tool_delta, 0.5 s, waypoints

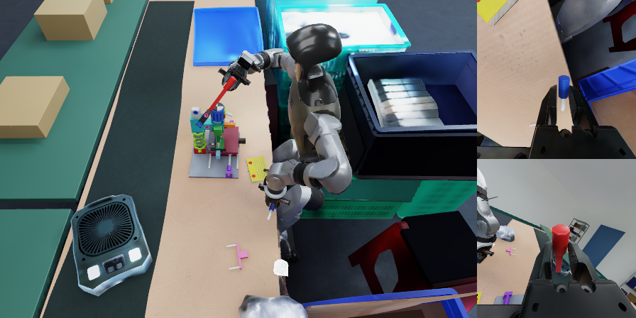R -30 623 764, -29 -23 -93, -79 -49 37, 20. L 115 908 518, 0 100 0, 94 0 -35, 15. Camera 948, 0 79 61, 100 0 0

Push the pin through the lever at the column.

R500500500500500500480 L400576448508506503485
